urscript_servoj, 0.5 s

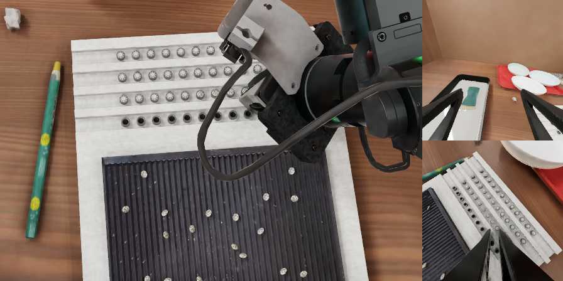R joints 19 91 39 -10 -22 -35, 289 -81 35, 28 50 -82, 86 -51 -2, 14. L joints 5 2 1 -5 3 -5, 243 265 178, 100 5 -9, 6 -99 11, 95. Camera 4 8 730, 33 -7 -94, 1 -100 7
servoj([0.3393, 1.5912, 0.6771, -0.1827, -0.3894, -0.6048]) # right
rq_move(217) # right
servoj([0.0826, 0.0298, 0.0243, -0.0838, 0.0463, -0.0948]) # left
rq_move(0) # left

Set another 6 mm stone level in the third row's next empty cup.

servoj([0.3732, 1.4051, 0.5952, -0.2922, -0.5337, -0.7854]) # right
rq_move(215) # right
